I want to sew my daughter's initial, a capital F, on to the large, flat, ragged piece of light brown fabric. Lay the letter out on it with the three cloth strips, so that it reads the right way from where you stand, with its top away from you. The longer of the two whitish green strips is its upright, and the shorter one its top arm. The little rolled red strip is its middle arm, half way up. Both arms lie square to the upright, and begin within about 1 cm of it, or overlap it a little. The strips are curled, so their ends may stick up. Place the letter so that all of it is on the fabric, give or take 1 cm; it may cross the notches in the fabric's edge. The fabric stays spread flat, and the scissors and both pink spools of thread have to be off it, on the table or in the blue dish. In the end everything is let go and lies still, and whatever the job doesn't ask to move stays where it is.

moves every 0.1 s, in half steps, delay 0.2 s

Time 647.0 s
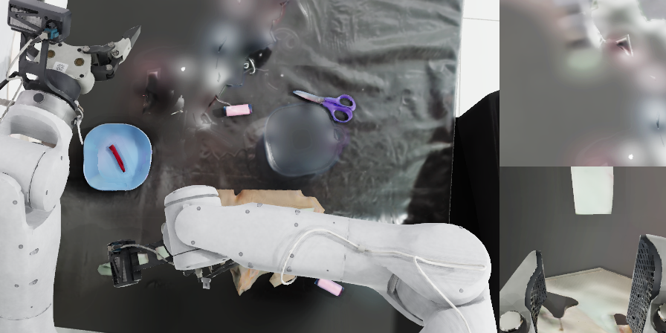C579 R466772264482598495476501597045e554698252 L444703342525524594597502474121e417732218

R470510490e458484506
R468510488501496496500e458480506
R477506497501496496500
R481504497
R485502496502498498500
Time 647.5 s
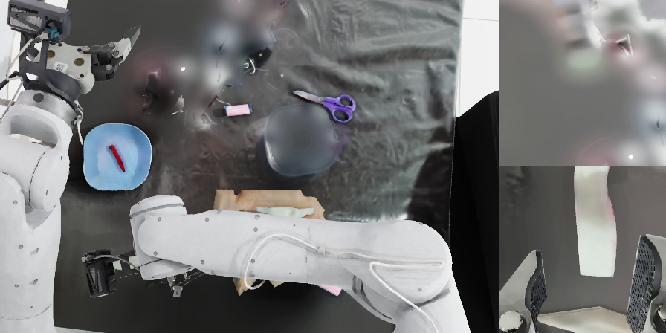C579 R457775261486599495473501596045e544696252 L444703342525524594597502474121e417732218

R485504494
R485504494
R487504496500498498500e478486503
R487504496e478482503
R494500503
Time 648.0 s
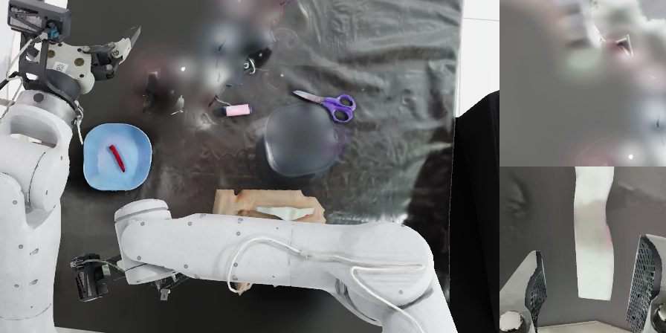C579 R454776260487599495471501596045e539696252 L444703342525524594597502474121e417732218

hold
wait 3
R504502501
R508506503
R511510505
R510512503
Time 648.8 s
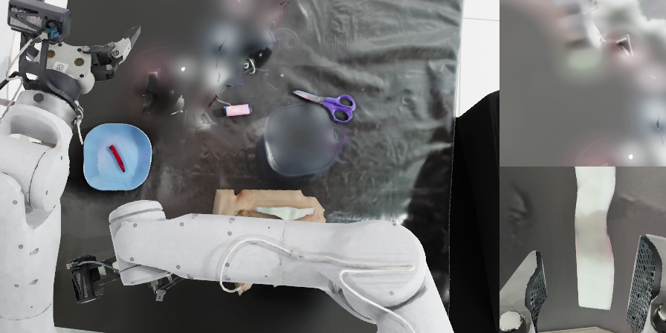C579 R453776260488599495470501596045e537694252 L444703342525524594597502474121e417732218

R510510501
R506512499
R502514500
R502514498
R500514498
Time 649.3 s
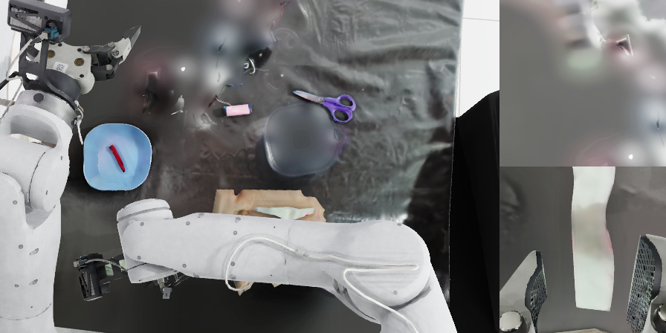C579 R455779260488599495471501596045e538694252 L444703342525524594597502474121e417732218

R500514498
R500516498
R500510498
R500510498
R500512498
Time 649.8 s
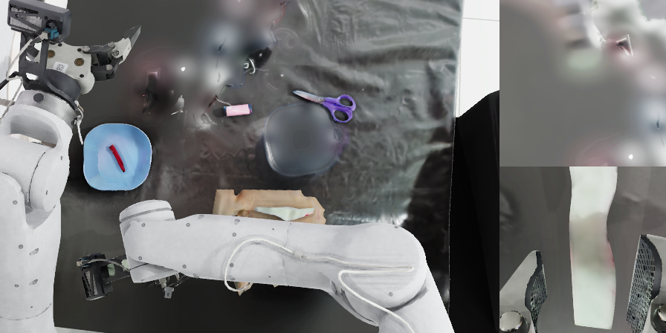C579 R455782260488599495471501596045e538696251 L444703342525524594597502474121e417732218

R500516498
R500514498
R500510498
R500508498
R500506498
